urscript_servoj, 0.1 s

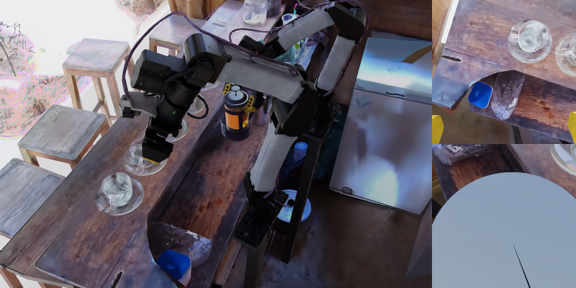R joints 13 81 40 -24 -44 -50, 250 -65 237, 14 74 -65, 97 -25 -7, 86. L joints 42 78 105 -89 7 12, 212 402 478, 42 21 -88, 47 -88 1, 94. Camera -227 858 1080, 37 -60 -71, -85 -52 0
servoj([0.2326, 1.4082, 0.6914, -0.4146, -0.7606, -0.8740]) # right
rq_move(23) # right
servoj([0.7263, 1.3609, 1.8243, -1.5561, 0.1225, 0.2040]) # left
rq_move(2) # left

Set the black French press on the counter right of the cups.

servoj([0.0535, 1.2725, 0.9251, -0.7211, -0.8775, -0.9659]) # right
rq_move(93) # right
rq_move(0) # left
